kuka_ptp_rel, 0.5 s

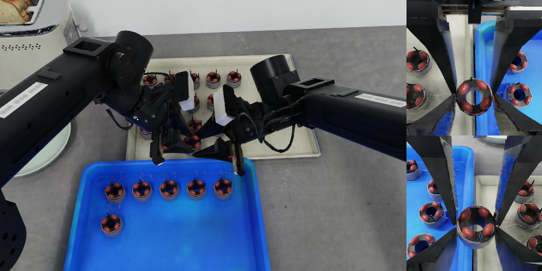R joints 19 130 96 -26 -52 -55, 438 -2 68, 2 84 -53, 100 -2 1, 35. L joints -24 136 122 -61 35 65, 439 18 83, -4 -60 -80, -100 3 3, 35. Camera 74 14 604, 58 -4 -81, -7 -100 0

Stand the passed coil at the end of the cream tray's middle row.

R: PTP_REL {A1 0.01, A2 -0.16, A3 -0.32, A4 0.12, A5 0.07, A6 0.07}
R: GRIP(19.9)
L: PTP_REL {A1 -0.01, A2 0.45, A3 0.89, A4 -0.76, A5 -0.03, A6 -0.15}
L: GRIP(47.6)
